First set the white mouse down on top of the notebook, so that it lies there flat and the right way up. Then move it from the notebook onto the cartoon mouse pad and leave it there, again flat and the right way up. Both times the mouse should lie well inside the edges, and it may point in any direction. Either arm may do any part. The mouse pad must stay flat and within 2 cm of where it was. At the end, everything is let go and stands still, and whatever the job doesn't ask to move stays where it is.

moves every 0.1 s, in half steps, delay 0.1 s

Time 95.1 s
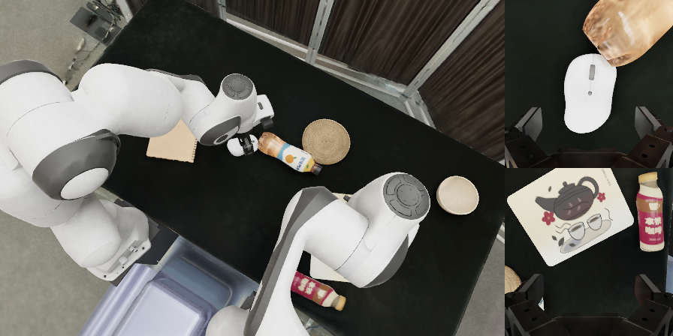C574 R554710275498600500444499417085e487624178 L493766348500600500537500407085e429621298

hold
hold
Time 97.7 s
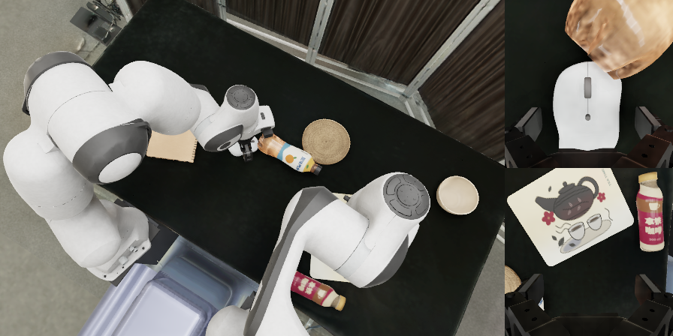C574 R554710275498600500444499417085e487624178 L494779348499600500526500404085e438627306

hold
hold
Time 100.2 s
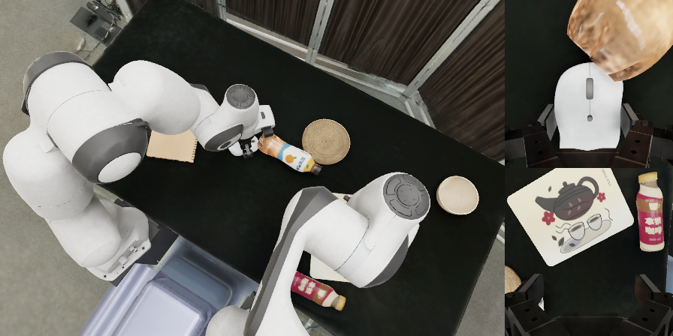C574 R554710275498600500444499417085e487624178 L494778348500600500526500404057e438627305

hold
hold
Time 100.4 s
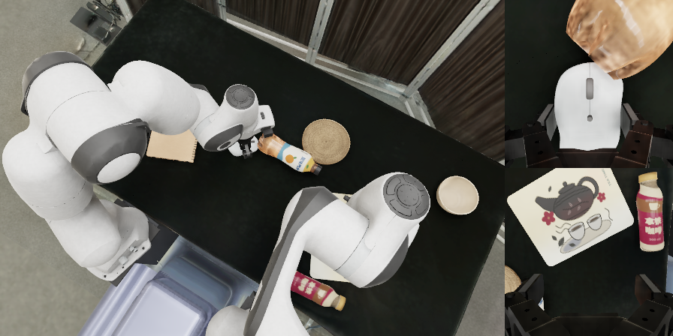C574 R554710275498600500444499417085e487624178 L494778348500600500526500404057e438627305

hold
L496478502
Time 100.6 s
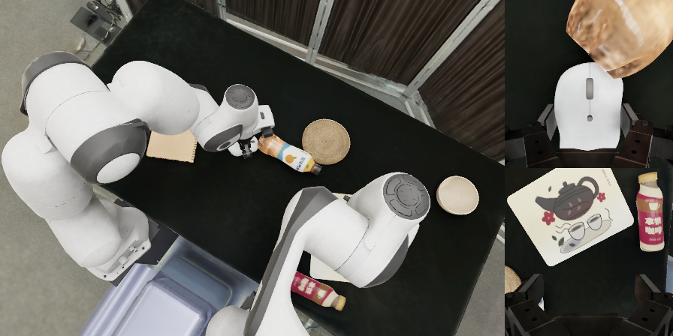C574 R554710275498600500444499417085e487624178 L494778348500600500526500404057e438627305

L492456502
L458438511
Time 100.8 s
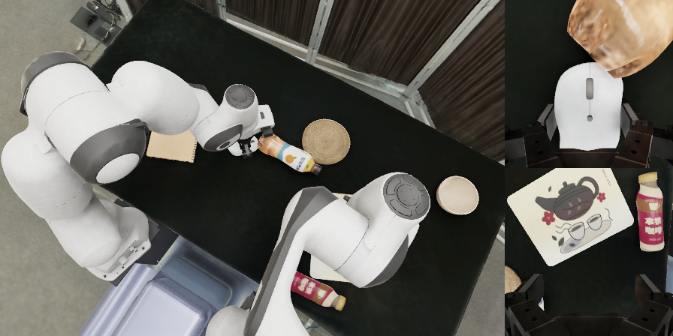C574 R554710275498600500444499417085e487624178 L494777348500600500527500404057e437626305

L423426520
L373436532
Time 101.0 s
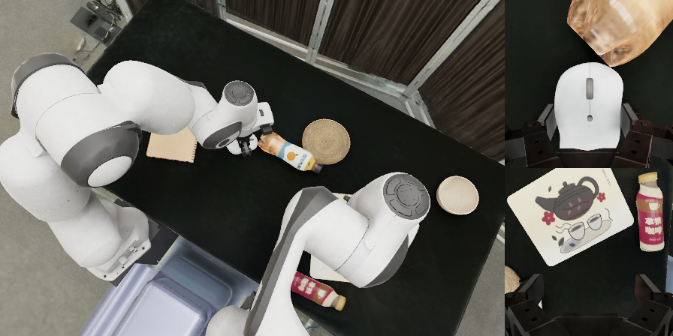C574 R554710275498600500444499417085e487624178 L492774349500600500527500404057e434624303

L335450539
L313472542
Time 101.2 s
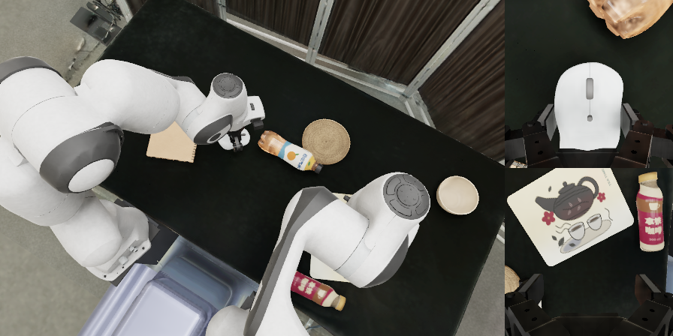C574 R554710275498600500444499417085e487624178 L484769352500600500526500404057e427621300

L307486540
L327500536
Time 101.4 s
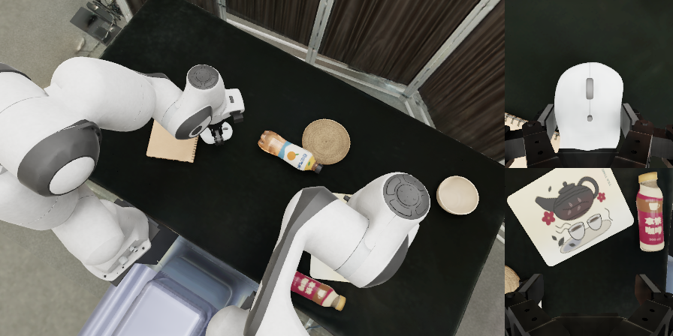C574 R554710275498600500444499417085e487624178 L469767355499600500527500404057e420619297

L349508535
L381518532
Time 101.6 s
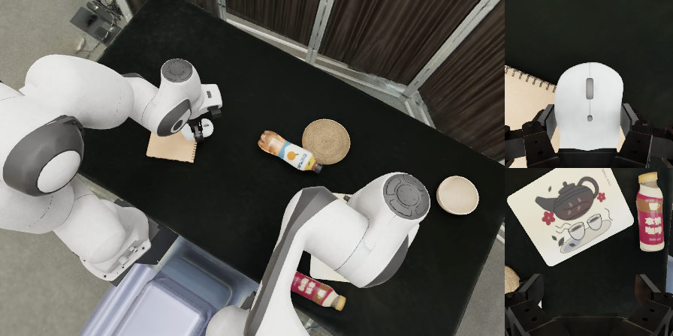C574 R554710275498600500444499417085e487624178 L455767358499600498527499404057e415618296

L405526529
L435534524
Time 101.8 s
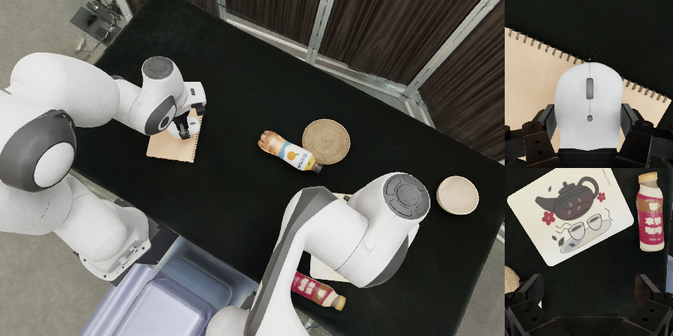C574 R554710275498600500444499417085e487624178 L446768360500600498527498404057e412617296

L457540521
L477544517
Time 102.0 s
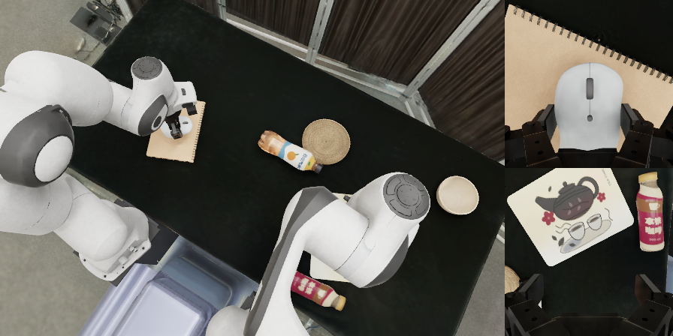C574 R554710275498600500444499417085e487624178 L441769360501600499527499404057e412617296

L487546518
L491542518
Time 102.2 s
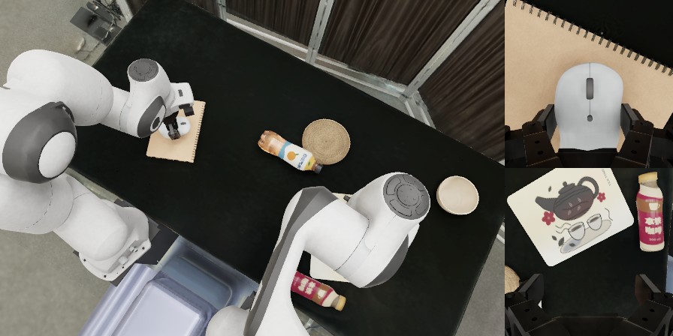C574 R554710275498600500444499417085e487624178 L439771360501600499527499404057e412618298

L495538516
L499528518
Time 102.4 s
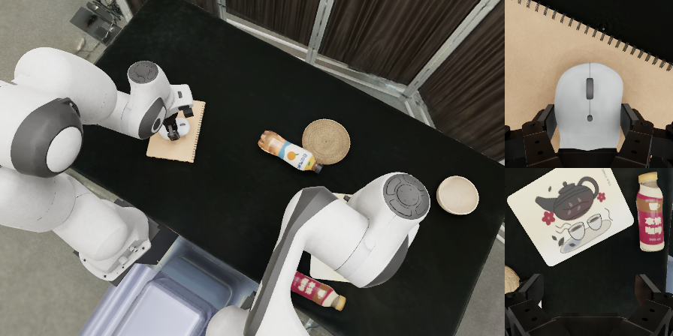C574 R554710275498600500444499417085e487624178 L439773360501600499527499404057e414618300

L501522518
L501516520
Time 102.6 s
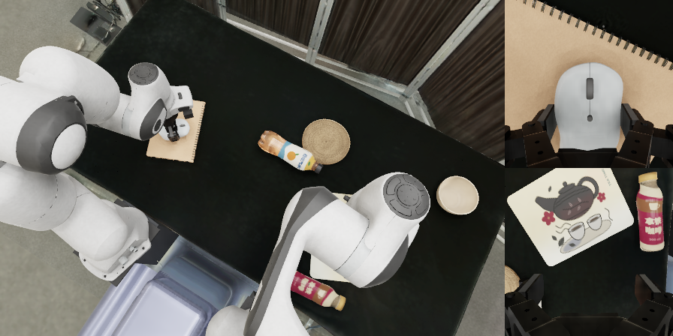C574 R554710275498600500444499417085e487624178 L438774360501600499527499404057e415619301

L501514520
L501514520
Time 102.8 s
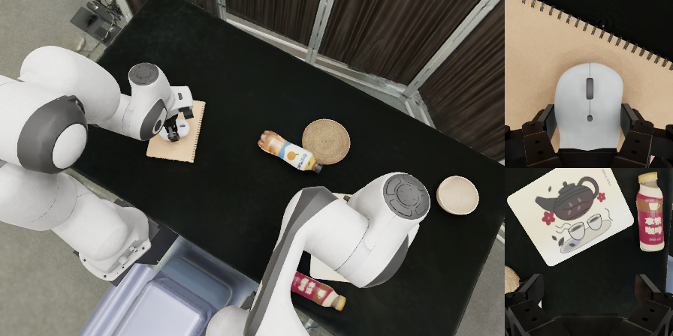C574 R554710275498600500444499417085e487624178 L438774360501600499527499404057e415619301

L501514520
L501514518
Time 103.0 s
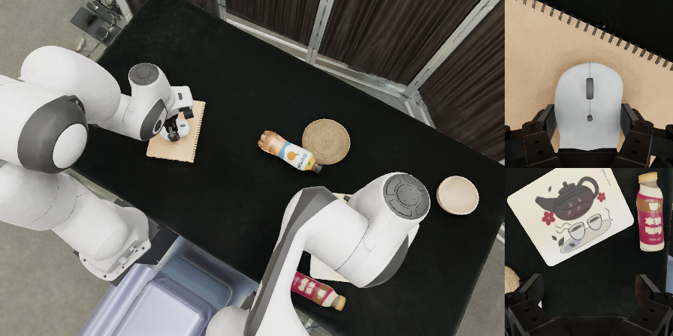C574 R554710275498600500444499417085e487624178 L439774360501600500527500404057e415619301

L500512514
L500508510
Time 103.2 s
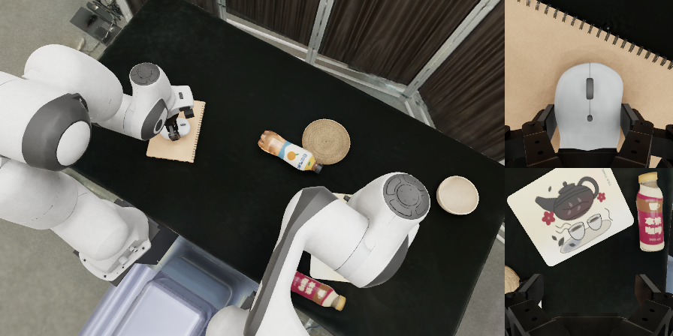C574 R554710275498600500444499417085e487624178 L439775362500600500527500404057e416620303

L500504506
hold
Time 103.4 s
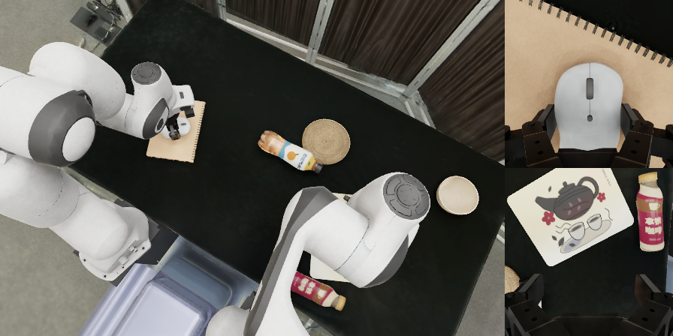C574 R554710275498600500444499417085e487624178 L439776363500600500526500404057e417620304

L500496498
L500496498
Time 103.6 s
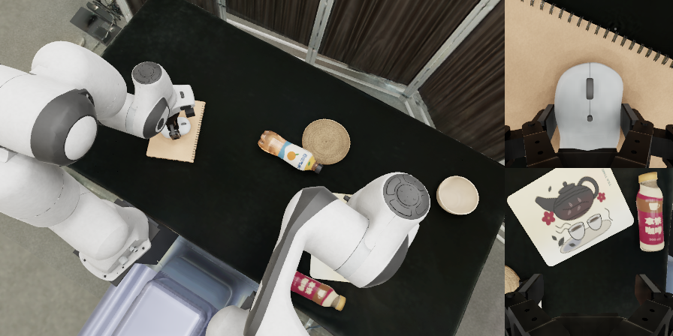C574 R554710275498600500444499417085e487624178 L439777363500600500526500404057e418620305

L500496496
L500496496
L500496496
L500496496
L500496496
L500496496
L500496496500500500528
L500496496500500500528
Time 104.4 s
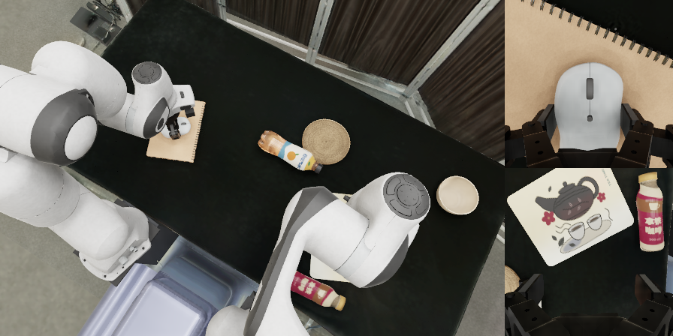C574 R554710275498600500444499417085e487624178 L439777363500600500526500404057e418620305

L500496496500500500528
L500496496500500500521
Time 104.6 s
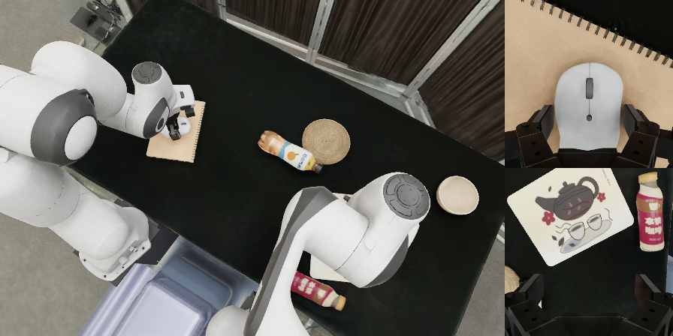C574 R554710275498600500444499417085e487624178 L439777363500600500526500404070e418620305

L500496496500500500509
L500498496
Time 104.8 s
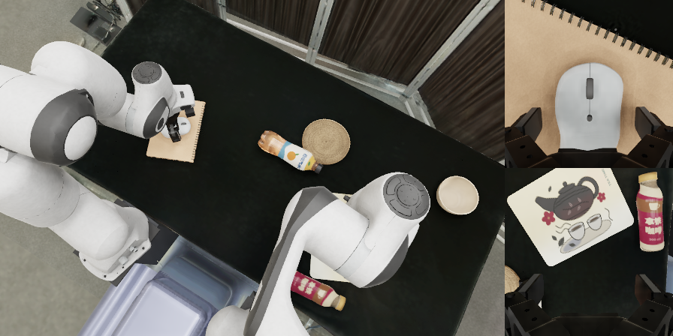C574 R554710275498600500444499417085e487624178 L439776363500600500526500404085e417620305

L500498496
hold
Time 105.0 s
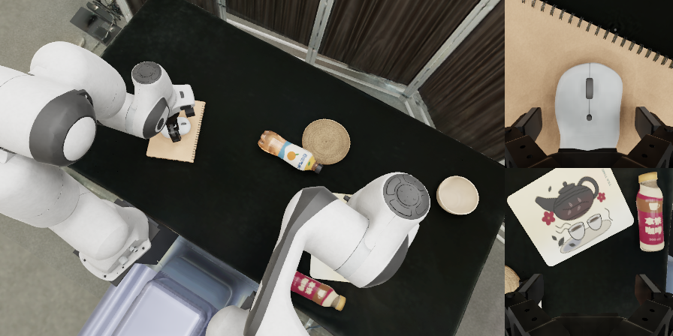C574 R554710275498600500444499417085e487624178 L439776363500600500526500404085e417620304

hold
hold
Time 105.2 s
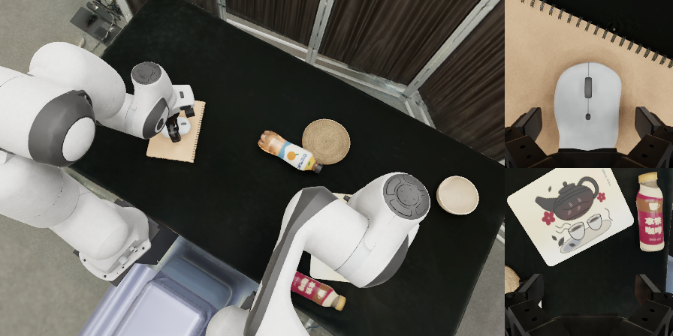C574 R554710275498600500444499417085e487624178 L439776363500600500526500404085e417620304

hold
hold
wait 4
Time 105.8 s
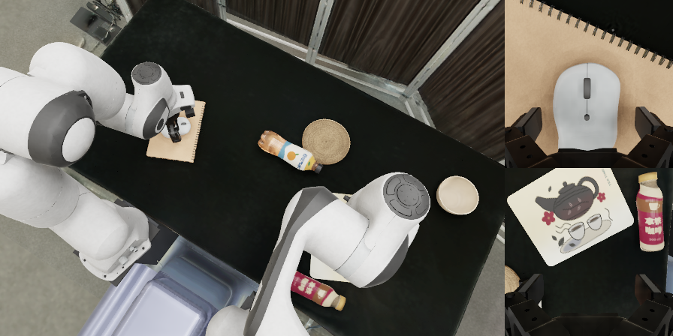C574 R554710275498600500444499417085e487624178 L439776363500600500526500404085e417620304

hold
hold
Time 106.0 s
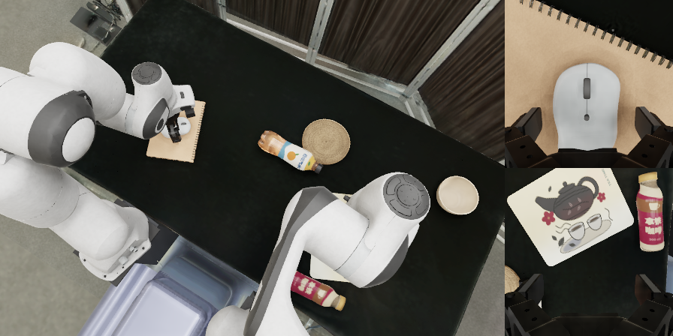C574 R554710275498600500444499417085e487624178 L439776362500600500526500404085e417620304

L498500500500500500460
L500500500500500500460
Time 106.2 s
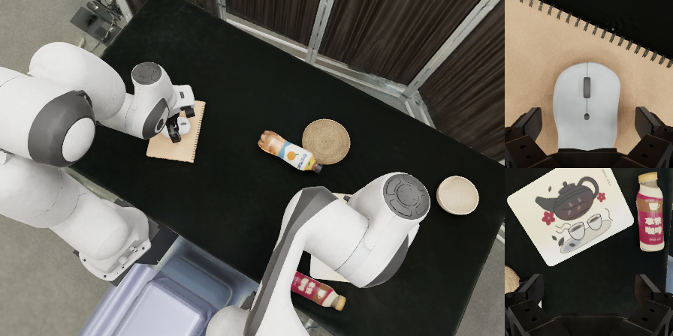C574 R554710275498600500444499417085e487624178 L439776362500600500526500404084e417620304

L500498500500500500460
L500498500500500500460
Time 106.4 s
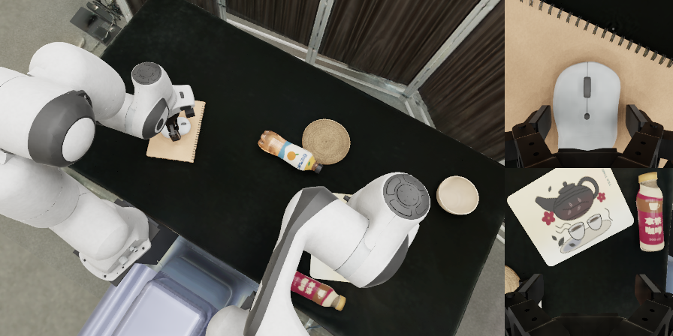C574 R554710275498600500444499417085e487624178 L439776362500600500526500404063e417620304

L500498500500500500460
L500500500500500500460
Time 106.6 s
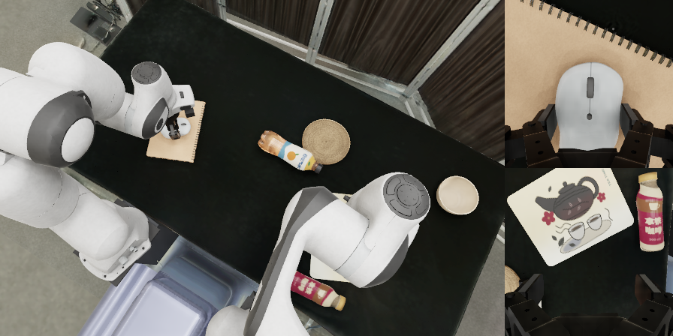C574 R554710275498600500444499417085e487624178 L439776362500600500526500404057e417620304

L500500500500500500460
hold
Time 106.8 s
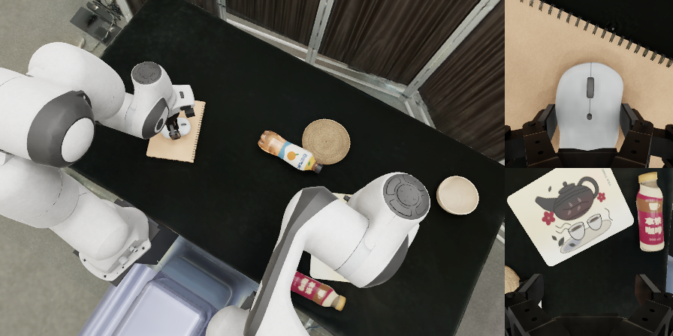C574 R554710275498600500444499417085e487624178 L439776362500600500526500404057e417620304

R533500481 L506478496
R565500462 L512456492
R612500434 L545442471
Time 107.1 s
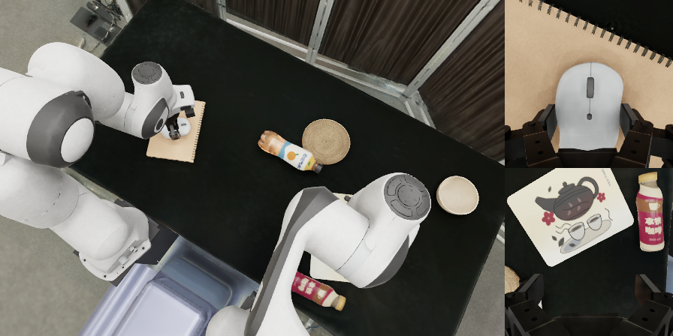C574 R555710275498600501443499418085e487624178 L439775362499600500526500404057e416620303

R649500415 L578434452
R669502407 L616446426
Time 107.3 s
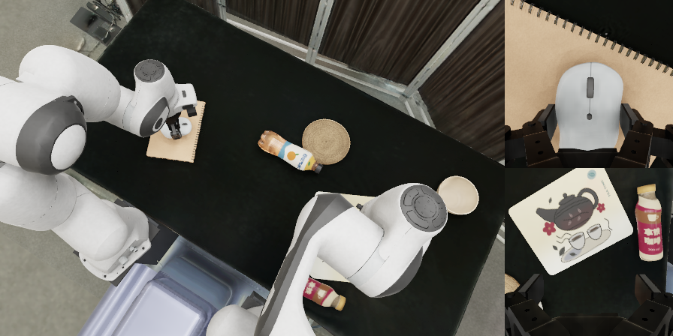C574 R562710270498600501443500418085e488624179 L441772361498600499527500404057e414618299

R675504408 L643462405
R677508412496496498500 L656480393
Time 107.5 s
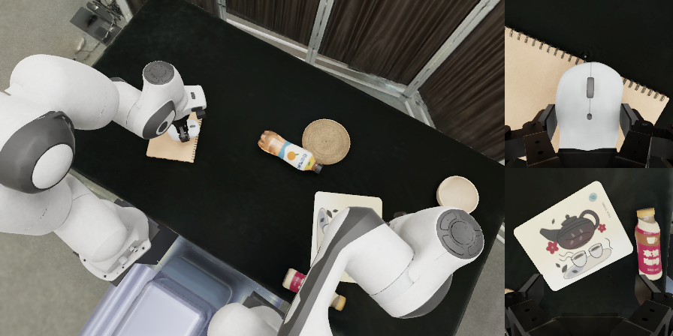C574 R574709262498600503442501418085e488623180 L450767356499600500527500404057e412617294

R679510414494496498500 L658492391
R679510414492496498500 L658500393
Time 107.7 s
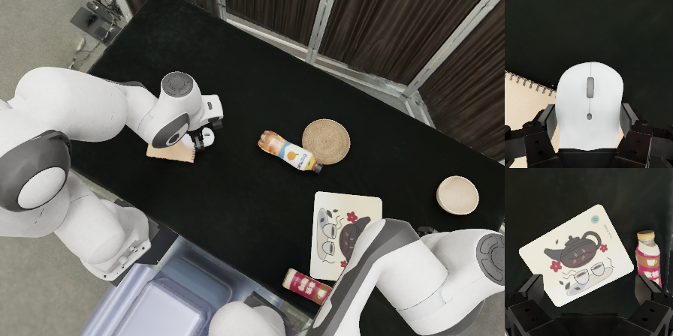C574 R586709255499600504442502418085e492621183 L462766347499600501526501404057e413617290

R681510412492496500500 L659502399
R671510417492496500500 L665504405
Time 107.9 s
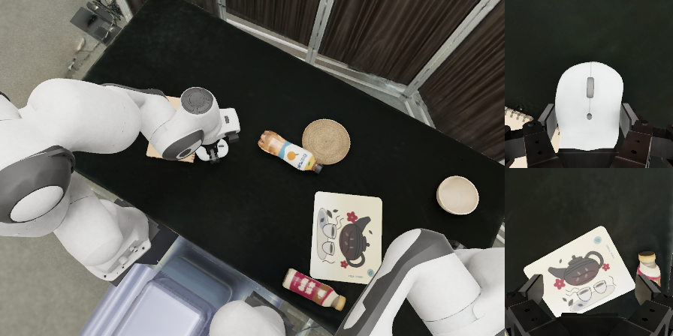C574 R597709248499600504442503418085e497619187 L473765338499600502526502403057e415617288

R663510421492496500500 L671510405494496500490
R640510432492496500500 L675516406494496500490
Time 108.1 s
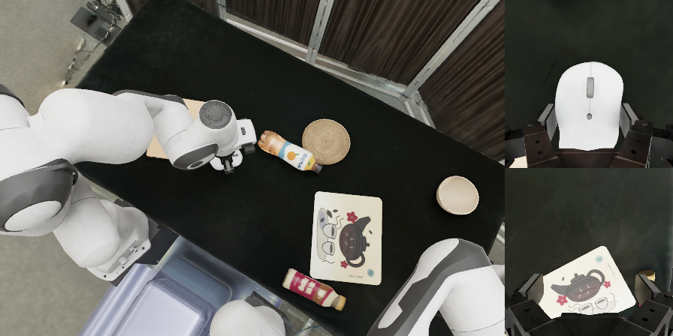C574 R609709241499600503442502418085e503617191 L484763331500600503526503403057e418617287

R622510446492496500500 L679522404492498500490
R583508471 L679524402494498502490
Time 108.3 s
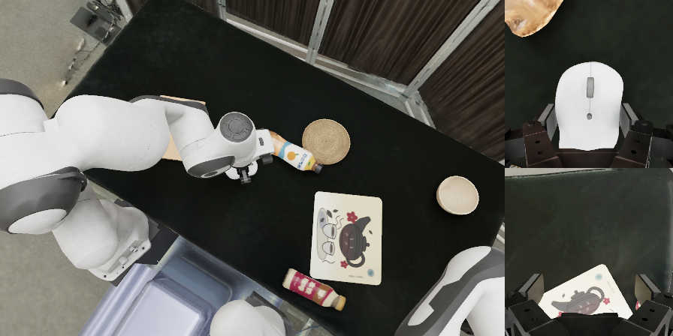C574 R619709236500600501442501418085e509616195 L496762323500600503526503404057e422618288

R550508490 L679526402494500502490
R526506501 L681526400
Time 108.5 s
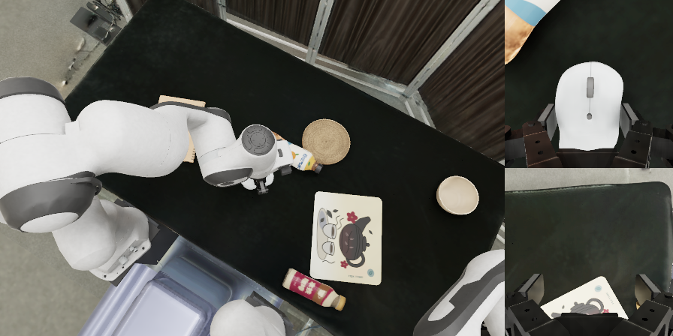C574 R624710233500600500442500418085e513616199 L508762315501600502527502404057e428619289

R514506504 L683526400
R510504504 L683526400
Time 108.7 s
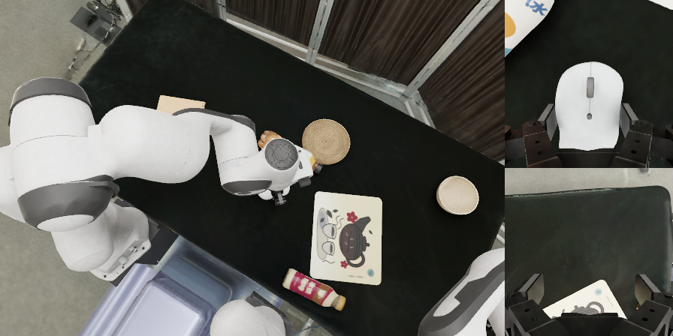C574 R626710232500600499442499418085e514616200 L520762308501600502527502404057e435622289

R510504504 L683528398
R510504502 L685530396
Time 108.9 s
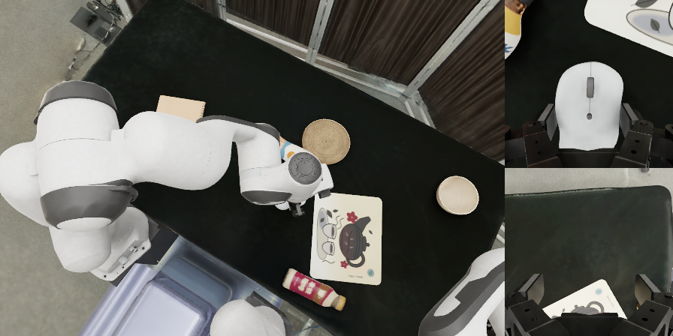C574 R626710233500600499443499418085e514616200 L532762300501600502527502404057e442625289

R510504500 L686532394
R508504498 L675540402
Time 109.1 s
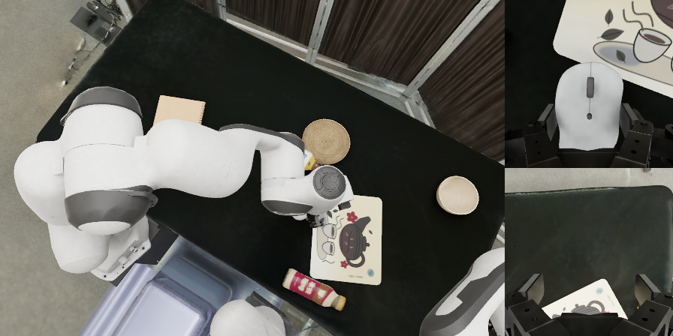C574 R626710233500600500444500417085e515616200 L544762293501600502527502404057e449629289

R506502498 L663546409
L636558426
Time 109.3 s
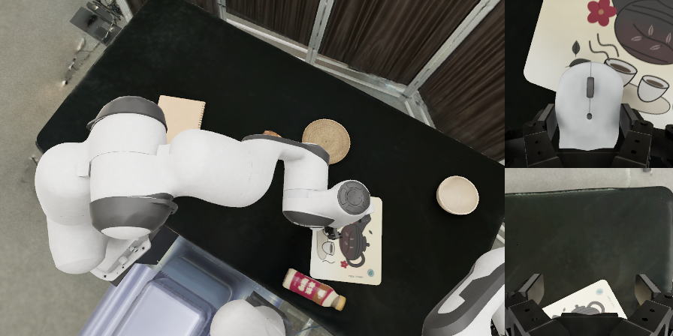C574 R627710233499600500444499417085e515616201 L555763285501600502527502404057e457634288

L614566442
L583572461
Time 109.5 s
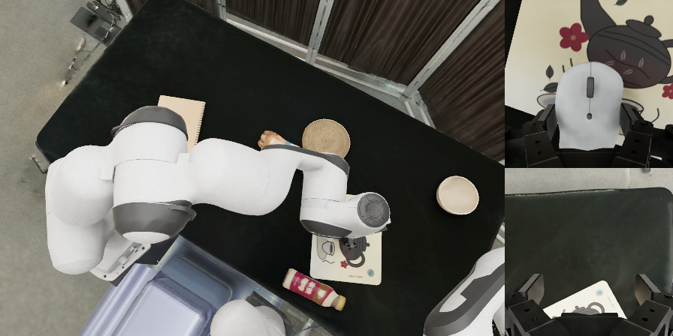C574 R627710233499600499444499417085e516616202 L564765280500600502526502404057e463640287

L561572474
L540564485
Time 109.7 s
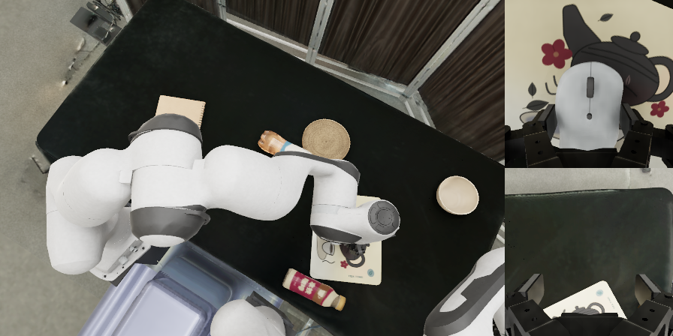C574 R627710233500600499444499417085e516616202 L569769277500600502527502404057e468645286

L528554489
L520542491
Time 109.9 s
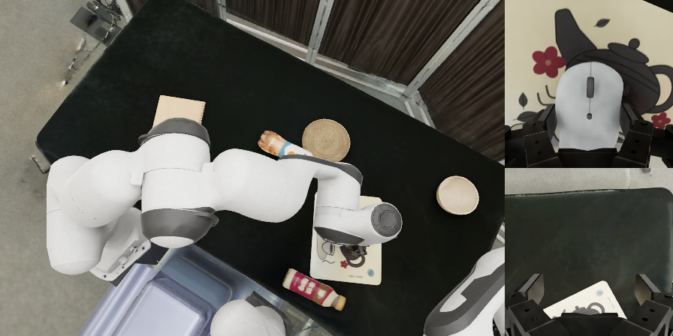C574 R627710233500600499444499417085e516616202 L571773277500600502527502404057e470648286

L518532489
L518526489
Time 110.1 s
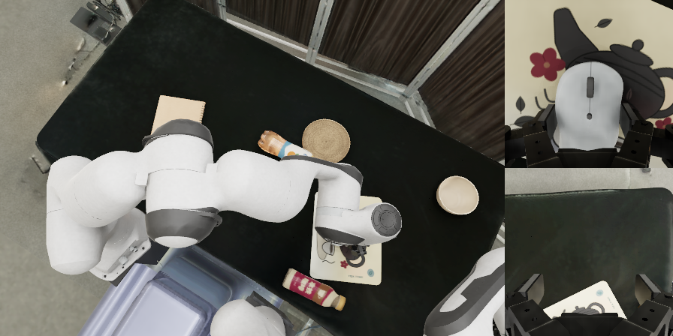C574 R627710233500600499444499417085e516616202 L571775277499600502527502404057e471650286

L518522487
L520520487
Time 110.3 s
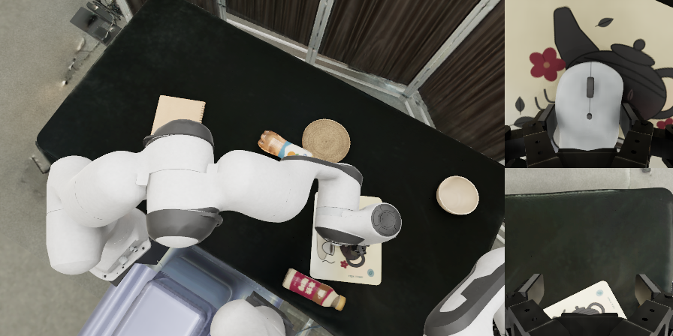C574 R627710233500600499444499417085e516616202 L571775277499600502527502404057e471650286

L518520487
L518520487
L518522489
L516520489
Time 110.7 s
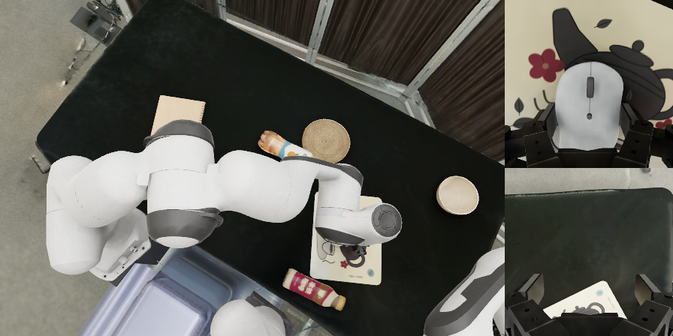C574 R627710233500600499444499417085e516616202 L571776277499600502527502404057e472650286

L514516490
L510508494
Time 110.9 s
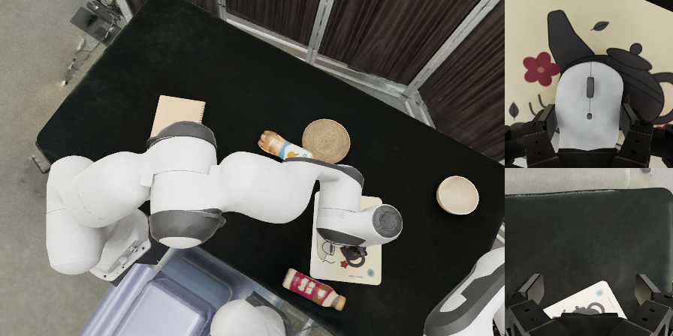C574 R627710233500600499444499417085e516616202 L572777276499600501527501404057e473652286

L506502496
L504502496
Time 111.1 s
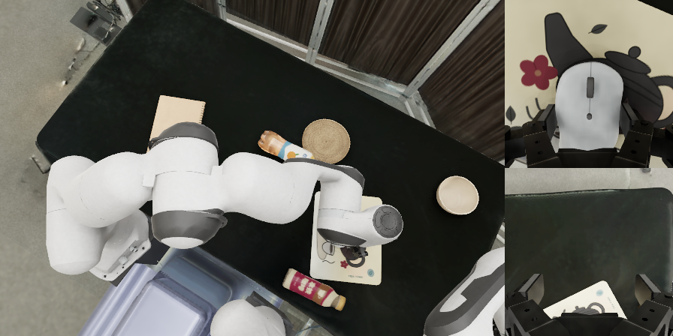C574 R627710233500600499444499417085e516616202 L573778276499600501527501404057e473652286

L502502496
L502502496
L502502496
L502502496
L500502496
R496502500
R496502500
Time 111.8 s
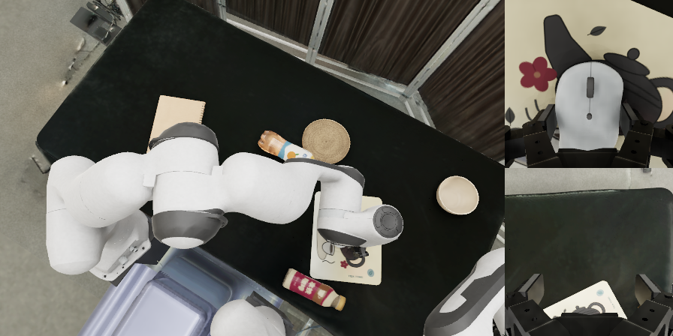C574 R627710233500600500444500417085e516616201 L573778276500600501527501404057e473652286

R496504500
R496502500
R496502500
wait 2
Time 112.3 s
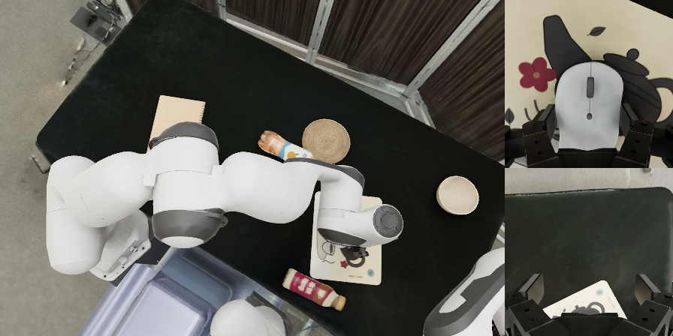C574 R627710233500600500444499417085e515616201 L573778276500600501527501404057e473652286

hold
L500500498498500500528
L500500498498500500528
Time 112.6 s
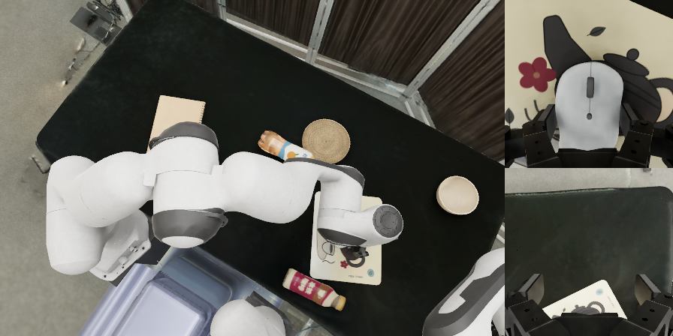C574 R627710233499600500444500417085e515616201 L573778276500600501527501404057e473653286

L498498498500500500528
L496496500500500502521
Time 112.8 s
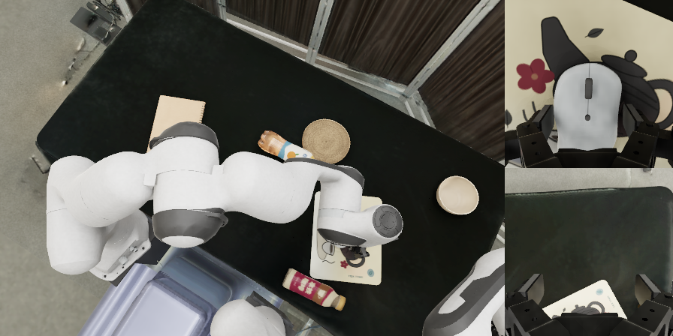C574 R627710233500600500444500417085e515616201 L574778275501600500527500404070e473653286

L494468506502500504510
L494440510
